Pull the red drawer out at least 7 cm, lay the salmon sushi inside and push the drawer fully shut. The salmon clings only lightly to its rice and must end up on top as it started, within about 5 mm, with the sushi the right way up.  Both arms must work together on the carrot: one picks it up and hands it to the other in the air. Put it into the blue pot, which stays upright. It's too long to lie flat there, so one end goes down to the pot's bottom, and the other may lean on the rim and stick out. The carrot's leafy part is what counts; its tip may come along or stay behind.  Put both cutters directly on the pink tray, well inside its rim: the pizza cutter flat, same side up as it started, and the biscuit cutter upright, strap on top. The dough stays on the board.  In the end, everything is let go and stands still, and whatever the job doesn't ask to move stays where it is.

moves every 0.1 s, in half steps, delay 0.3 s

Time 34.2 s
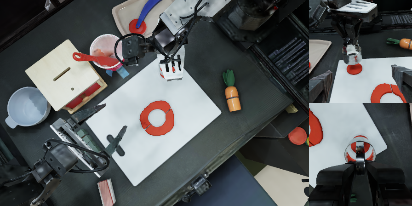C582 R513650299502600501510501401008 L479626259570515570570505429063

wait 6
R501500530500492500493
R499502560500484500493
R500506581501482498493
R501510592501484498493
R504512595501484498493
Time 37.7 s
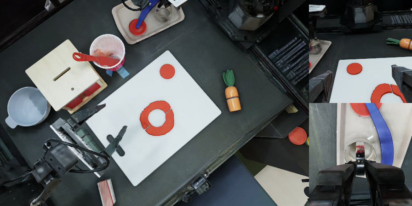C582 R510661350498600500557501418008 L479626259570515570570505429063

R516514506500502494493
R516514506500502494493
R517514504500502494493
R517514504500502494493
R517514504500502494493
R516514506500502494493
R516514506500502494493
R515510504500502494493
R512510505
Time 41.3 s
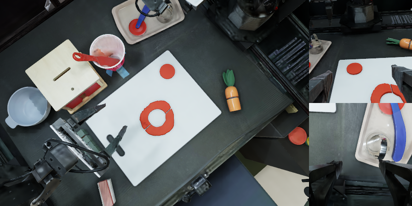C582 R520650342500600500569500428057 L479626259570515570570505429063

R555510447501472496500
R555510444503472497500
R558508444503470497500
R554508449501472498500
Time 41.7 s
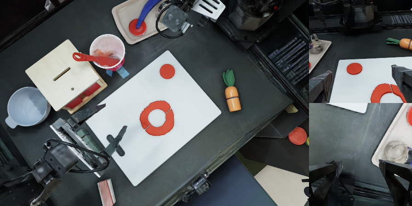C582 R527651333499600499581500441057 L479626259570515570570505429063

R554510449501470496500
R555512447503470497500
R553510450503472497500
R554514449501470498500
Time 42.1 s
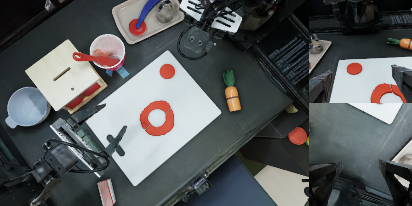C582 R537651321499600499591500458057 L479626259570515570570505429063

R555518447501470498500
R550520453503472497500
R550526453503470497500
R547528453504472498500
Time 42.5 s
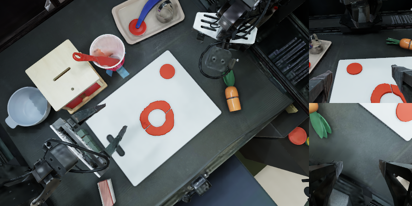C582 R544651313499600499596500473057 L479626259570515570570505429063

R547528453503474500500
R530518470501484498500
R522516474501486498500
R518516476500488500500
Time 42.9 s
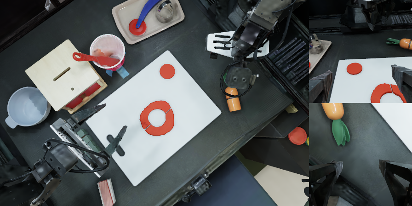C582 R553655303500600500600500493057 L479626259570515570570505429063

R522514471500486500500
R518512473500488500500
R514508478500492500500
R511508481500492500500
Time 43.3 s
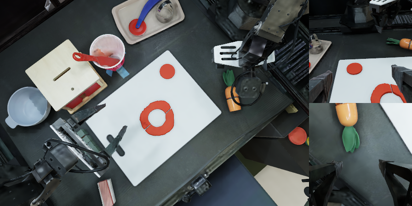C582 R558658299501600501600499503057 L479626259570515570570505429063

R511508481500492500500
R511506481499492502500
R513508482500492500500
R507504485
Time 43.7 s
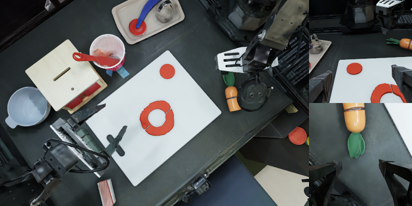C582 R560660297501600501600499508057 L479626259570515570570505429063

R503502490
R501500490
R502500491
R501500493
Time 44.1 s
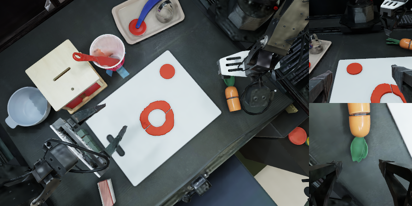C582 R562661295501600501599499512057 L479626259570515570570505429063

R502500494
R501500493
R502500491
R502500494
R502500494
R501500493
R502500494
R502500494
R501500493
R501500493
R501522496
R503538497
R503546500
R506534505
R506530508
R506530508
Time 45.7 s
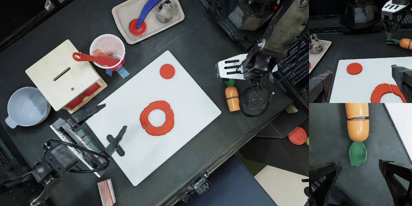C582 R561664294500600500599500512057 L479626259570515570570505429063

R505530507
R505526510
R506524508
R505524510
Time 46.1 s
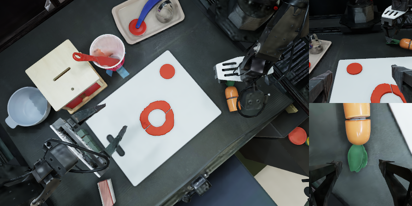C582 R561669294500600500599500512057 L479626259570515570570505429063

R505524510
R505520510
R506514508
R504510508
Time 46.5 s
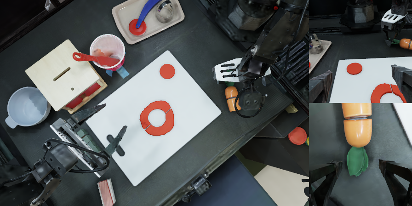C582 R561672294500600500599500512057 L479626259570515570570505429063

R505508510
R505508510
R505508510
R505508510
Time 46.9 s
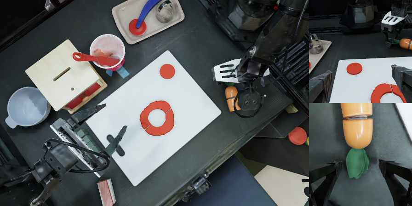C582 R561674294500600500599500512057 L479626259570515570570505429063

R505506510
R505506510
R505506510
R505506507
R505506507
R503504505
R505504507
R505504507
R505504507
R503504505
R503504505
R503504505
R503504505
R503504505
R503504505
R505504504
R503502503
R503502503
R502502504
R502502504
R502502504
R502504504500500500460
R503502503500500500460
R502502504500500500460
R502500501500500500464
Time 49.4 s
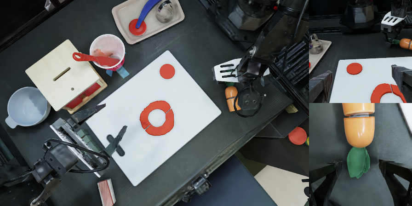C582 R562674294500600500599500512051 L479626259570515570570505429063

R502502501500500500464
R502502501501500498464
R494472498 L508502499503496503500
R488442493500500500490 L520504498507494504500
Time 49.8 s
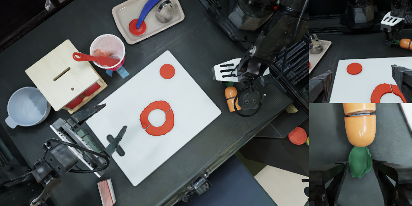C582 R562674295500600500599500512036 L479626259570515570570505429063

R481424482 L531502495509494505500
R466432472482494500490 L538500493512492505500
R457444467467488499490 L542500494513490506500
R446456462457488498490 L545504493515490507500
R440464460456490497490 L545502493513488506500
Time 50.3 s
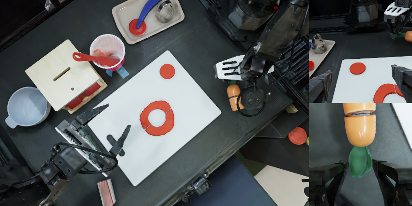C582 R561667295501600502599499513036 L481627259567515573572509431063

R439472461457490495490 L544500495515488504500
R439474464457490495490 L545502493515488504500
R437472463457492495490 L545500493516488506500
R436472461457492495490 L545500493515488507500
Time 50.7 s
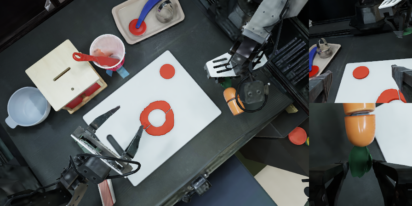C582 R552659288504597477597502526036 L489629259560511579577519439063

R434472460457492495490 L545500491515488507500
R432468456455492494490 L543500492515490504500
R432466456457492492490 L543498492515490504500
R431464458457490492490 L545498491515488504500
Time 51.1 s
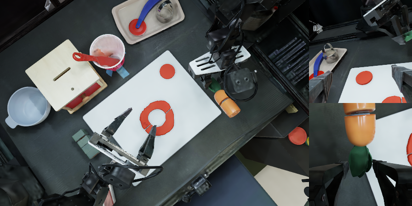C582 R543656283510588455593507535036 L496631258553507584580529447063

R431462458455488494490 L545500491513488506500
R430462459455488494490 L546498489515490504500
R451472472470494495490 L531494492509494502500
R457472474471496497490 L525492492509494502500
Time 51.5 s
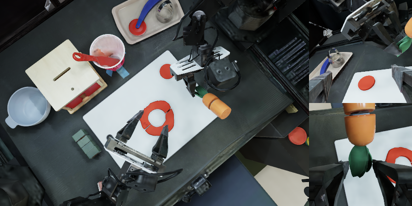C582 R532652276518574436590514541036 L503632258547502588581538456063

R457472474473492498490 L526494493509494502500
R455472475473492498490 L528492492510494501500
R463476485480496499490 L521492491506496500500
R470478485483498499490 L518490491506498500500
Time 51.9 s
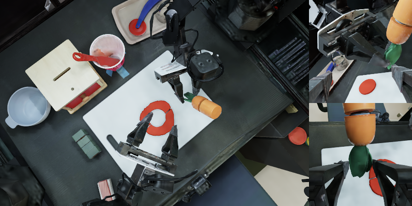C582 R525649272525561424588519544036 L508634257542498591582544463063

R470478485483498499490 L519488493506498500500
R470478485483498501490 L519488493
R472478490484498500490 L516488490504498498500
R472478490486498501490 L515488492
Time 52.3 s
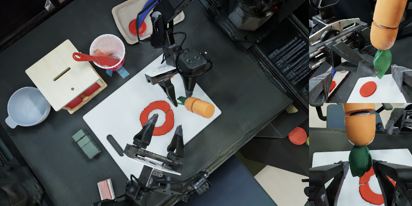C582 R521647269529552420586522545036 L511635257539496592582547467063

R472478490486498501490 L515488492504498498500
R474480491486498501490 L515488492506498500500
R478480492489498501490 L512486492
R484482494492500501490 L511486493
